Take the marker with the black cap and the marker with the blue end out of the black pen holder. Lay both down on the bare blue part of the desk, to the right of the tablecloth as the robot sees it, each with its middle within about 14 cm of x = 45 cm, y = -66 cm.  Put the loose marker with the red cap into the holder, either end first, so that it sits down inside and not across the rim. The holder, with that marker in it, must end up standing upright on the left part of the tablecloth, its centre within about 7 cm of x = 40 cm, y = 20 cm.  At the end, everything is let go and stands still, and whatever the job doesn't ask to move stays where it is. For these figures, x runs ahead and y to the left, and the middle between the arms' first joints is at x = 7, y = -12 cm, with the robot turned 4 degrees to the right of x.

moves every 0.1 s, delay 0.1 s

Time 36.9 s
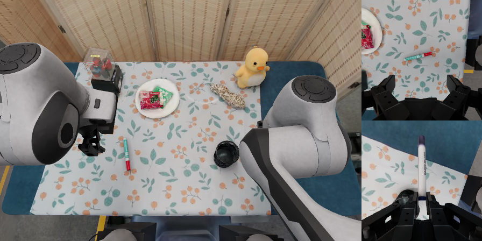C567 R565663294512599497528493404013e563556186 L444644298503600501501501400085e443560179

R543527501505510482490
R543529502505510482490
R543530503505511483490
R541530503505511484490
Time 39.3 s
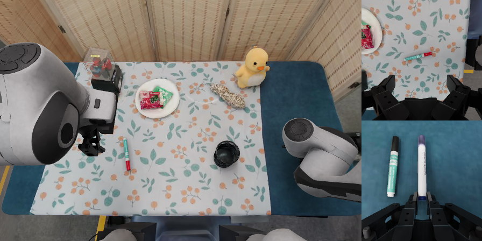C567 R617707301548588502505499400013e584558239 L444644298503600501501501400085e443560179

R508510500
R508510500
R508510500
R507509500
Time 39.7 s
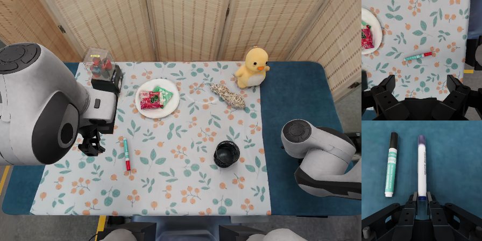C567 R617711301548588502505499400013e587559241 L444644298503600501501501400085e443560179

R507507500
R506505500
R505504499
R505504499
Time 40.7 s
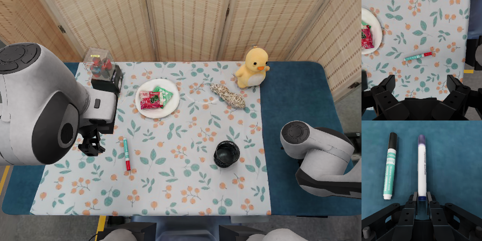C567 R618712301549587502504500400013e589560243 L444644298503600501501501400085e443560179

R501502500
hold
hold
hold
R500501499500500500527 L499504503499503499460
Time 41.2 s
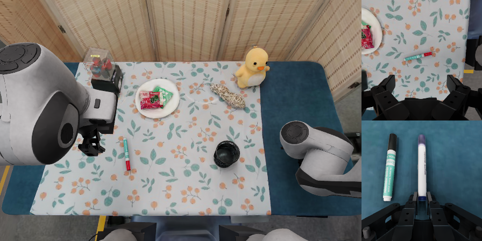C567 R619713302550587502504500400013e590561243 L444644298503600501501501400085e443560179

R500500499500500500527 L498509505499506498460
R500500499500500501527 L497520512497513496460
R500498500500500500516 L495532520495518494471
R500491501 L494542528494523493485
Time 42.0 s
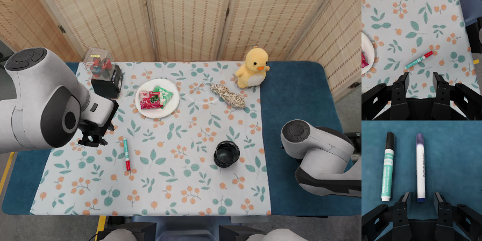C567 R618712302548588500502499400040e589560242 L440658303510599492470495405040e439554195

R501443497502497508500 L498530533494518493500
R499441491501498513500 L497530533495519493500
R499449488501498512500 L498526530496517494500
R500447488502498515500 L497530531495518494500
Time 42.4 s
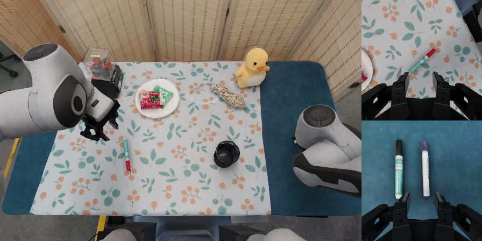C567 R618700304537593498502497400040e580556234 L439667308513598484451492413040e438552211

R499445489503498517500 L496533532495519493500
R497453491503497515500 L497529529496516494500
R496449492502497516500 L496534531495518493500
R494446493502498518500 L495537533494520493500
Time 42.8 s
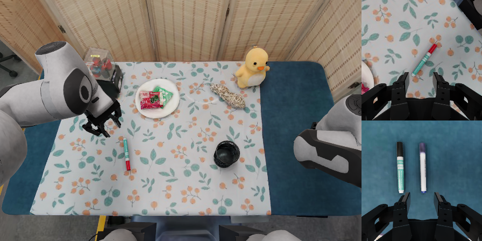C567 R619688303520598498502497400040e571553224 L438675313515596477436491424040e439552226

R494456496502498514500 L497530529495516494500
R496462499503498511500 L496534530494517494500
R495470499503498510500 L496536530494520493500
R493479499503498507500 L497540525493524492500
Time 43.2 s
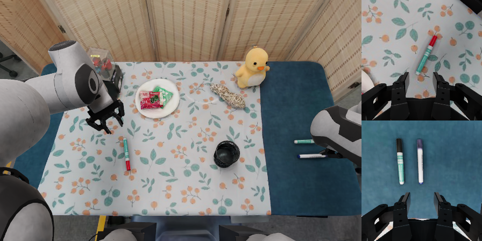C567 R619678302507600497502497400040e568552217 L436683318515595471424492435040e441555239

R494484500503497505500 L498542519493524492500
R494487500503497503500 L500535514494518493500
R493489500503498502500 L503530508495514494500
R494489500503498502500 L504524504496512494500
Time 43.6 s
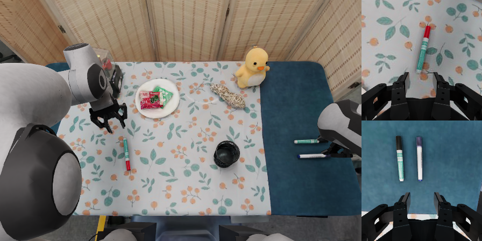C567 R619676301502600496502496400040e568552216 L434693321512592462411493455040e443561253

R494489500504498502500 L505519502496511494500
R495489500504498502500 L504516502497509494500
R495489500504498502500 L503514502497507495500
R495489500504498501500 L502512504498506496500
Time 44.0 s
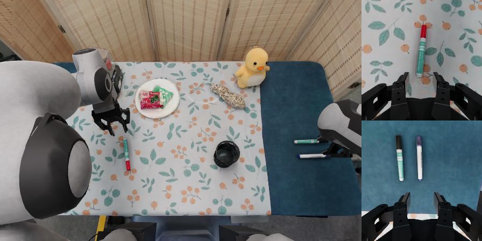C567 R619676301502600496502496400040e568552216 L435699320511590457406496467040e443564258

R495489501504498501500 L502512504498505496500
R495489501504498501500 L502512504498506497500
R495489500504498501500 L502513504498506497500
R495489500504498501500 L501512504498505497500
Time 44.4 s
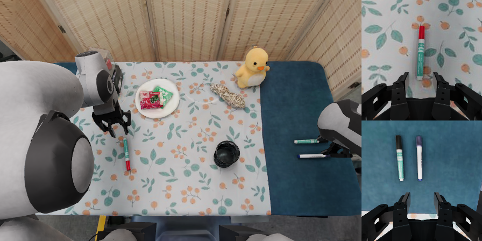C567 R619676301502600496502496400040e568552216 L435702318511589455404497472040e444565259

R495489500504498501500 L500510505499504498500
R495489500504498501500 L500508507499503498500
R495489500504498501500 L499506508
R496490500503498501500 L499506508
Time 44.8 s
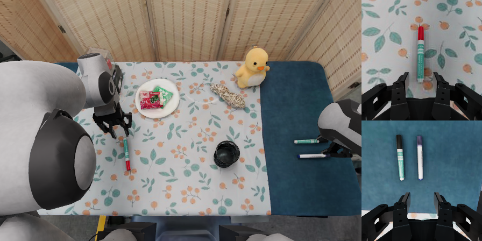C567 R619676301502600497502497400040e568552216 L436703317511588454403498474040e444565260

R496492498 L499505508
R497496496 L499506508
R497500496 L500506508
R497502496 L500506508
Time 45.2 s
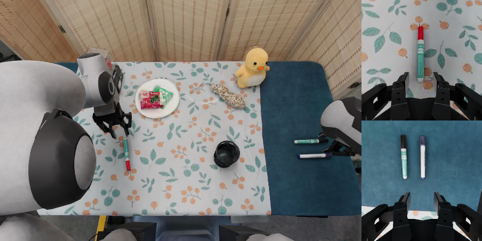C567 R619673302501600499504499400040e566552214 L436703317511588454403499475040e444565260

R497502496 L500506508
R497502496 L499506508
R497502496 L499505507
R497502496 L499504504
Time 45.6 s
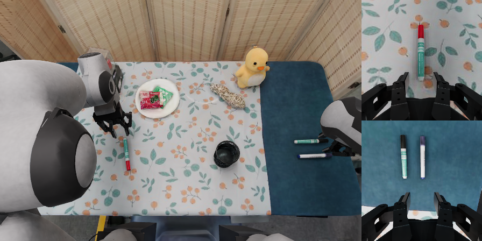C567 R619673302501600499504499400040e566552214 L436703318511588454403499476040e444566261

R497502497 L500502502
R498501497
R499500498 L502498500
L502497500
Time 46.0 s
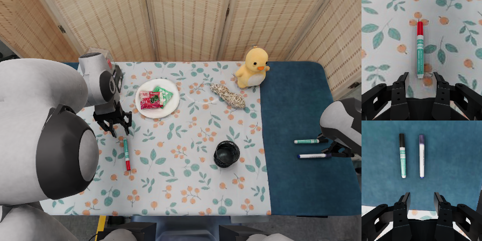C567 R618673302501600499504499400040e566552214 L435705319510588454403499476040e444567263

L501497499
L501498499
L501498499
hold
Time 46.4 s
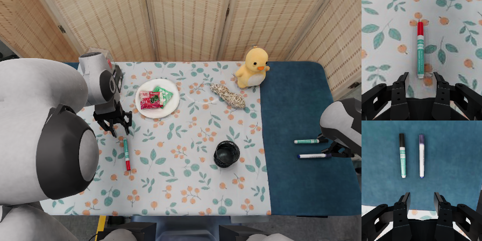C567 R618673301501600499504499400040e566552214 L435705320511588453403499476040e444567263

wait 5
L501503497
L502508495
L502515492
L503520490
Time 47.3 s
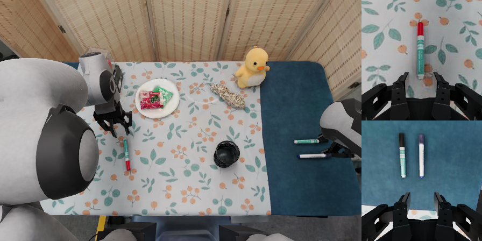C567 R618673301501600499504499400040e566552213 L435705319511588453403499476040e444567263

L503523489
L502524491
L502521492
L501517494
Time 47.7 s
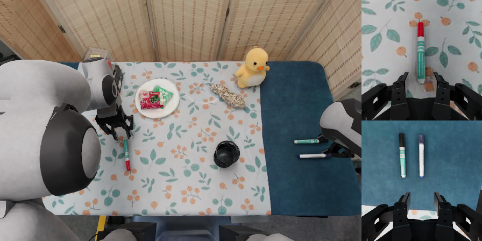C567 R618673301501600499504499400040e566552213 L436709317511587452403499476040e444568264

L501515495
L501514495
L501515495
L501515495
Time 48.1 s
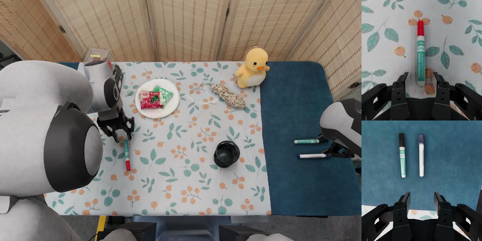C567 R618673301501600499504499400040e566552213 L436711316511587452403499476040e444569265

L501513496
L501511496
L500509497
L500508498
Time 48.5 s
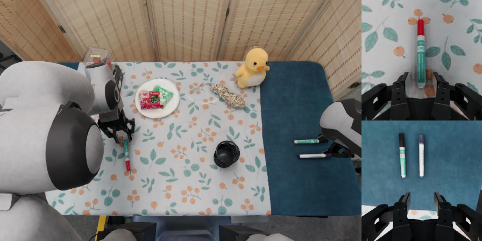C567 R618673301501600499504499400040e566552213 L437713315511587452403499476040e444570266

L500507498
L500507498
L501507498
L501507498
L501507498
L500507498
L500507498
L500507497
L500505498
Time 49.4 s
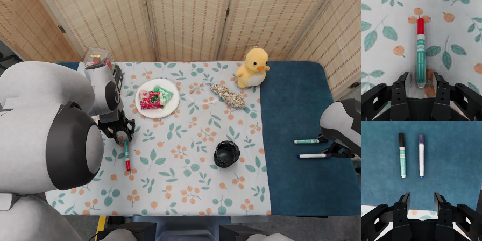C567 R618673301501600499504499400040e566552213 L437714315511588453403499476040e444570266

L500503499
hold
hold
hold
L501500501500500500460
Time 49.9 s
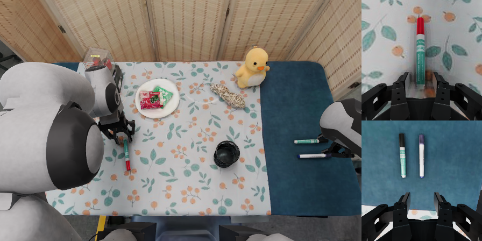C567 R618673301501600499504499400040e566552213 L437715314511588454403499476040e444570266

L501500500500500500460
L500500500500500500461
L500500500500500500475
L500500500500500500486
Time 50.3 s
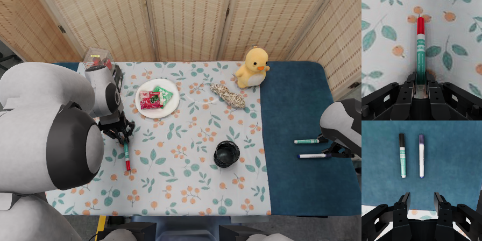C567 R618673301501600499504499400040e566552213 L437715314511588454403500476014e444570266

L500500500500500500486
L500500500500500500486
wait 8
L501493500
L502485500502500501490
L507465500505500501490
L512445500509500502490
L520426498514500504490
L525413493517500505490
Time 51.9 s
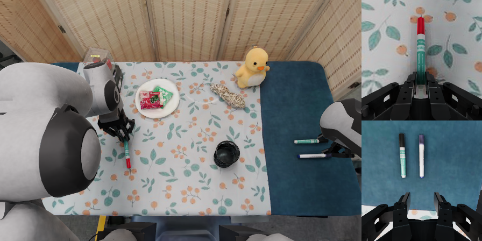C567 R618673301501600499504499400040e566552213 L438710317511590457403501476014e444567261

L518431488513500506490
L518433485514500506490
L517436485515500507490
L528441486517500508490
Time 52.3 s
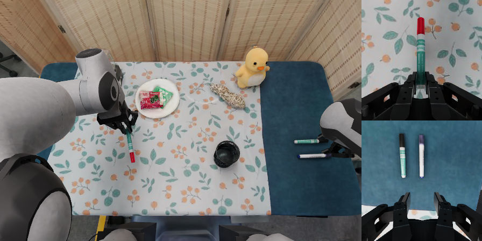C567 R618673301501600499504499400040e566552213 L446689318510595471403503476014e443556241

L539443487519500509490
L545455486518500508490
L545466485516499507490
L541476486514499507490
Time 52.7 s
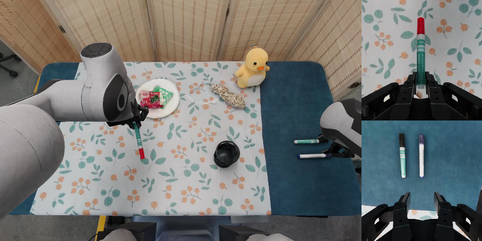C567 R618673301501600499504499400040e566552214 L457676318506599486403503476014e443552225

L525485488510499506490
L525486491510499506490
L527485492511499506490
L533482493513499506490
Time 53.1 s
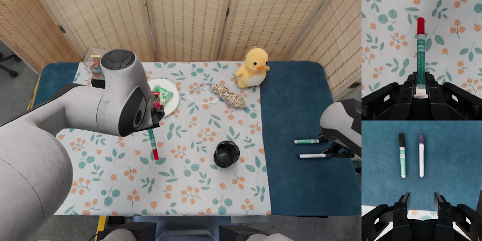C567 R618673301501600499504499400040e566552214 L471671316503600498403503476014e443552215

L526483492510499505490
L528482491511499505490
L528481492512499506490
L533479493514499506490
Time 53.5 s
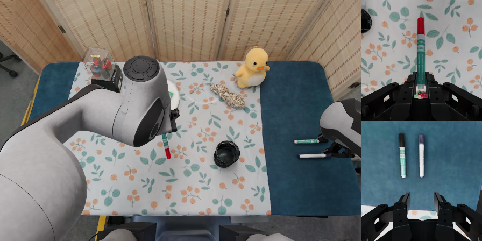C567 R618673301501600499504499400040e566552214 L482668315501600507403502476014e444552212

L526482493511499505490
L527482492511499505490
L528481494512499505490
L533479495514499505490
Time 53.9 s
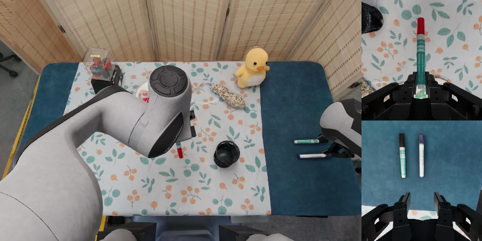C567 R618673301501600499504499400040e566552214 L493664314498599516403502477014e446552209

L526481496512499505490
L529482496512499505490
L532482499513498505490
L538482500514498504490
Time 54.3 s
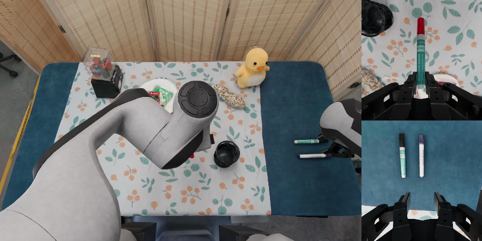C567 R618673301501600499504499400040e566552214 L504662312495597525403501477014e447552207

L529484502512498504490
L531489503512499504490
L533494506512498504490
L540497507513498504490
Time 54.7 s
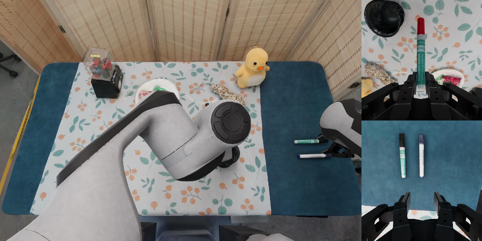C567 R618673301501600499504499400040e566552214 L514659310492593536403501477014e450552206

L535499508510498503490
L536501509509499502490
L532500510508499502490
L529500511508498502490
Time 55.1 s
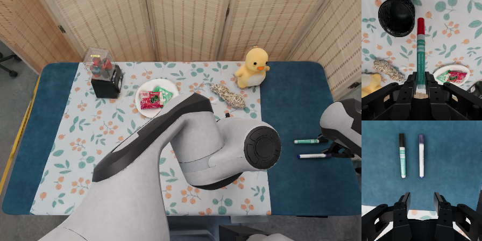C567 R618673301501600499504499400040e566552214 L524659309490589544403500477014e453552208

L527499510508498502490
L523498510507498502490
L518497510506498502490
L514496510506498502490
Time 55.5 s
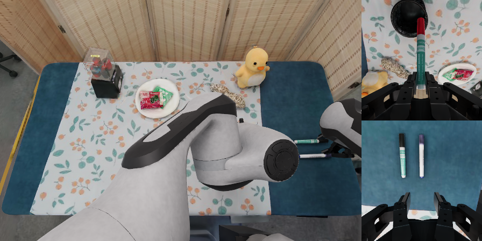C567 R618673301501600499504499400040e566552214 L532661309490587549402501478014e456553213

L511496510506497502490
L510496510506497502490
L510496509506498502490
L511495509506498502490
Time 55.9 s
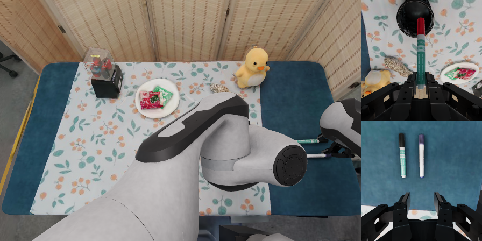C567 R618673301501600499504499400040e566552214 L535661310490585551403501478014e457553216

L509495509505498502490
L506495510504498502490
L504495510504498502490
L502495511504498502490
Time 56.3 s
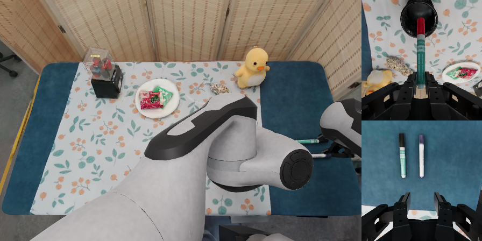C567 R618673301501600499504499400040e566552214 L538661309489585552402501478014e458553218

L501495510504498502490
L501494510504498502490
L501494510504498502490
L501494510504498501490
L501494510504498501490
L501494509504498501490
L502494509504498501490
L502494509504498501490
L502495509504498501490
L502495509504498501490
L502495509504498501490
L502495509504498501490
L502495509504498501490
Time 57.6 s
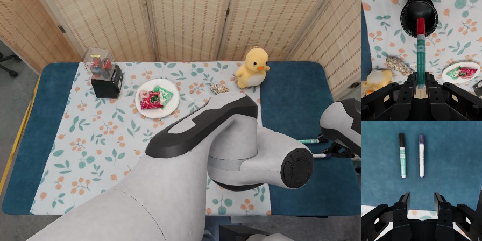C567 R618673301501600499504499400040e566552214 L538661310489585552403501478014e458553219

L501495508503498502490
L501497505
L501499503
hold
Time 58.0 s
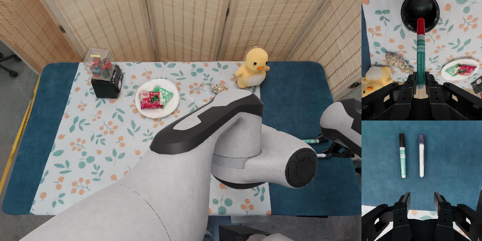C567 R618673301501600499504499400040e566552214 L538660312487583554403500476014e458553220

hold
hold
hold
hold
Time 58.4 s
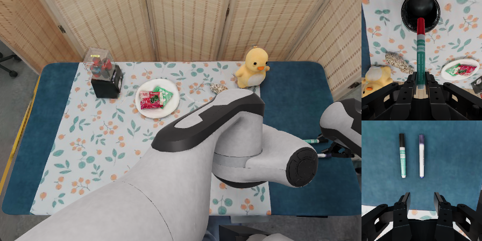C567 R618673301501600499504499400040e566552214 L538660312487583554403500476014e458553221

hold
hold
hold
L501508498
L501517496
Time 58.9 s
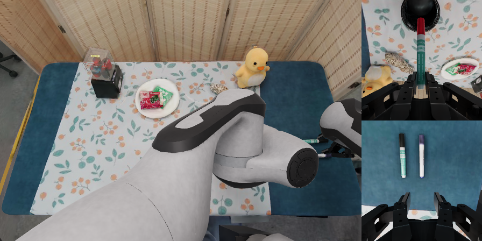C567 R618673301501600499504499400040e566552214 L538660312486583555403500476014e458553221

L502532492
L502544489
L501549487
L500550486
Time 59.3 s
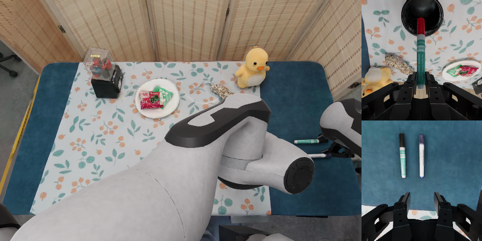C567 R618673301501600499504499400040e566552214 L539667311486581556403500476014e460554226

L500544487
L500537488
L499530489
L499524491
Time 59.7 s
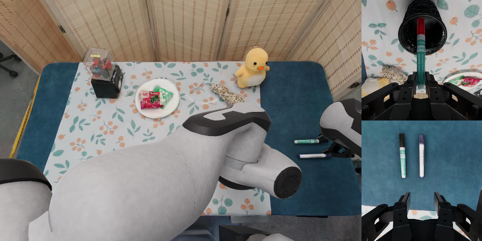C567 R618673301501600499504499400040e566552214 L540680309486582555403500475014e462556235

L498516493
L497513494
L497511495
L497511496
